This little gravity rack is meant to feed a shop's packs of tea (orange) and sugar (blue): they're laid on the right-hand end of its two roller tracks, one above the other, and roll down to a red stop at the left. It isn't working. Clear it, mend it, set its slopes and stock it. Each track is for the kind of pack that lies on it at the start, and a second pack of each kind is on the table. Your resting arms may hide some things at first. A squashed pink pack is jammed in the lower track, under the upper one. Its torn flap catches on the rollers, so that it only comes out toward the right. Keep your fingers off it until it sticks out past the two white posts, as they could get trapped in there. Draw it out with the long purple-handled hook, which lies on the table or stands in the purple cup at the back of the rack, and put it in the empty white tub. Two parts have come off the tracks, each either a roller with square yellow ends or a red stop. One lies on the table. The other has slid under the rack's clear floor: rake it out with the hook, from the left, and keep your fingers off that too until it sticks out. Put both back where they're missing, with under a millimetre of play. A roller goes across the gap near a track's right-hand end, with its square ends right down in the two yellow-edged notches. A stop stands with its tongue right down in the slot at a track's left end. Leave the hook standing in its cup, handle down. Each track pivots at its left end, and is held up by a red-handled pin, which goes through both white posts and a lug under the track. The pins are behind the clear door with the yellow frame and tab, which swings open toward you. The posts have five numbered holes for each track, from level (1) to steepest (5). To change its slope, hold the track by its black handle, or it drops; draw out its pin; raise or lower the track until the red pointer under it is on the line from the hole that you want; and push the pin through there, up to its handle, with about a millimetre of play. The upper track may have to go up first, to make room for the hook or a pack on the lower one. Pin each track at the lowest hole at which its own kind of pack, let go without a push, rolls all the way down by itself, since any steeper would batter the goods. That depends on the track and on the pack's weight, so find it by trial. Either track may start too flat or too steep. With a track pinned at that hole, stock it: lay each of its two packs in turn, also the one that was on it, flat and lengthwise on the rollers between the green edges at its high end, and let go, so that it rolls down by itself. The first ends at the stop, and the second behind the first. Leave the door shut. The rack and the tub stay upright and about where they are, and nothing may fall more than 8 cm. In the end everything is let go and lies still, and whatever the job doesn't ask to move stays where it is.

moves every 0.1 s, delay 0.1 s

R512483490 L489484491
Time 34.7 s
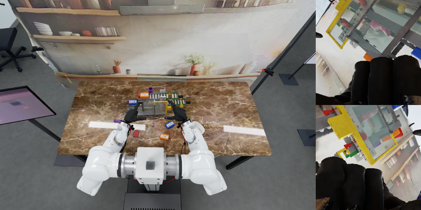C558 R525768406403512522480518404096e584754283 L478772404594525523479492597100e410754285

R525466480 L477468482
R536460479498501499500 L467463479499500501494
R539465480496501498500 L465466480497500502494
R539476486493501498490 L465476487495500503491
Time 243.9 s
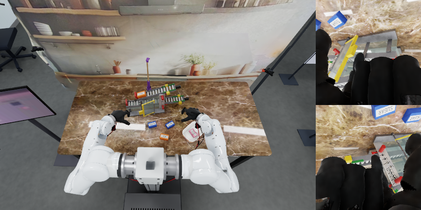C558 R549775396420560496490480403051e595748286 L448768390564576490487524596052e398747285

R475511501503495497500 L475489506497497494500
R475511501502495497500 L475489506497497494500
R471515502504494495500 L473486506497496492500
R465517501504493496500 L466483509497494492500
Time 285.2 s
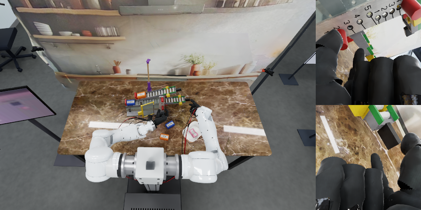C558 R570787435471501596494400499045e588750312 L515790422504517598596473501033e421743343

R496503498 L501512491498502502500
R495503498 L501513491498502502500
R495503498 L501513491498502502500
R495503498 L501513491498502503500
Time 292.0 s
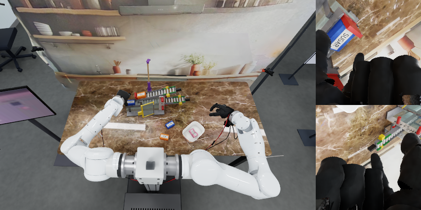C558 R595749391407533516469453417045e620708277 L444773433505599509499491600053e391732329

L507508511496498498500
L505506509497498499500
L505505507497498499500
L504504506497499499500
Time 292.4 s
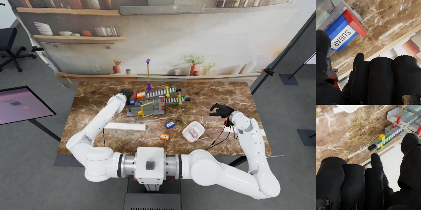C558 R595749391407533516469453417045e620708277 L446776436506600505497496600053e396734333

L504504506
L503504506498499499500
L504504506498498499500
L503502504
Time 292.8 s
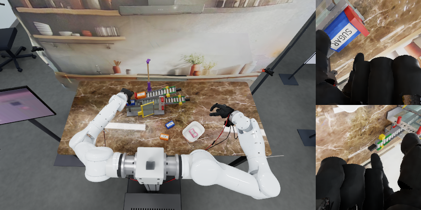C558 R596749391407533516469453417045e620708277 L448778439507600501495499600053e398734335

L502500502
hold
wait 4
L500508500
L501516500
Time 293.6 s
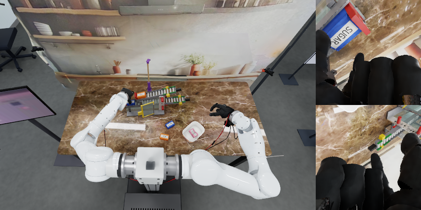C558 R596749391407533516469453417045e620708277 L448778440507600501494499600053e400735336

L501514498
L501513497
L500512499
L501514498
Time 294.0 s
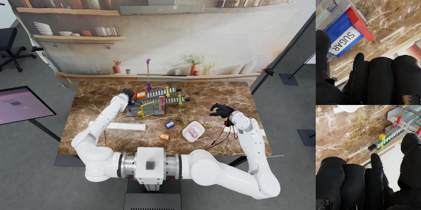C558 R596749391407533516469453417045e620708277 L449784439507600501494499600053e400736336

L501509499
L501507499
L500507499
L501509498
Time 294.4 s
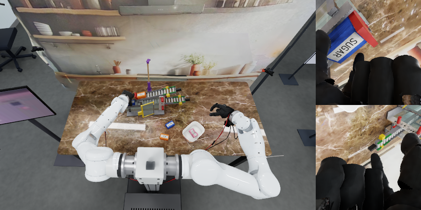C558 R596749391407533516469453417045e620708277 L449786439507600501494499600053e401737335

L501510498
L501509499
L500507499
L500504499499500501495
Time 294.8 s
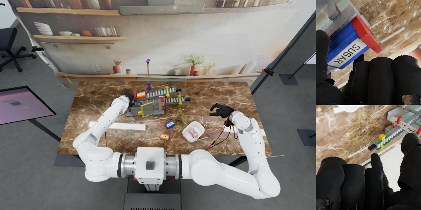C558 R596749391407533516469453417045e620708277 L449789439507600501494499600053e402738335

L501502499499500501495
L501500500500500500489
L500500500500500500489
L500500500500500500489
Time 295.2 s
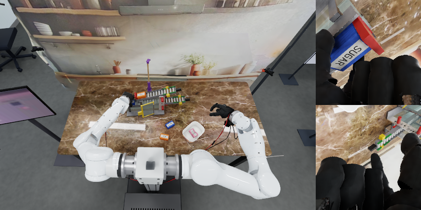C558 R596749391407533516469453417045e620708277 L449790439506600500494500600048e402738335

L500500500500500500495
L500500500500500500495
L500500500500500500495
L500500500500500500505
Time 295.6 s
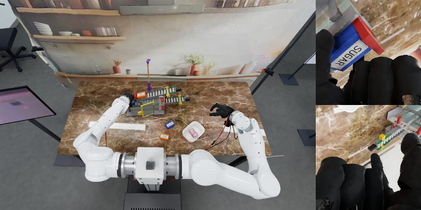C558 R596749391407533516469453417045e620708277 L449790439506600500494500600047e401737335

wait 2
L500486498
L500473496
L499471485499498497489
L498477474498496495495
L497483468497496496489
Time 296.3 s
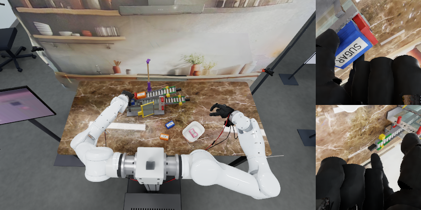C558 R596749391407533516469453417045e620708277 L448780433509600498491503600039e397735333

L498485466497497496495
L498486466498496496495
L498487466498496496495
L500492478498498497505
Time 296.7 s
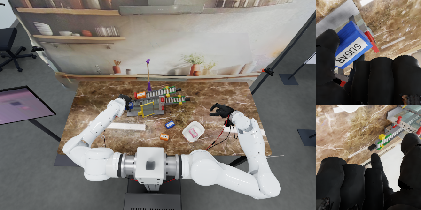C558 R596749391407533516469453417045e620708277 L447775419515599494485508598039e391733326

L499493478498498498500
L499491470498497497500
L499489464498497496500
L499493477
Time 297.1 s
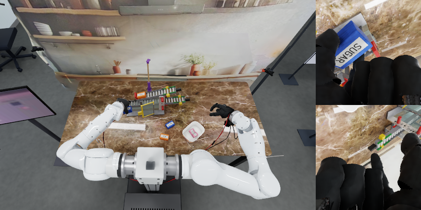C558 R596749391407533516469453417045e620708277 L446771408520598492481512597039e385730319

L500496477498499499500
L501495469498499498500
L502494463498499497500
L501496477
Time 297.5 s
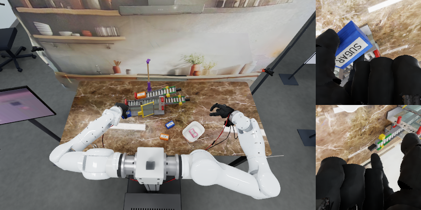C558 R596749391407533516469453417045e620708277 L446769397524597490479515597039e381726313

L503504478500502501500
L506510471
L508513465500503501500
L509523479501507504500
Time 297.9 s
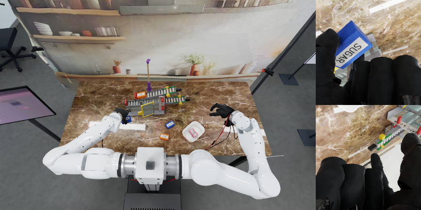C558 R596749391407533516469453417045e620708277 L448772387523597490481514597039e378723308

L510533492502509506500
L512537497502509506500
L510536503503508506500
L508535509503507506500e515524501
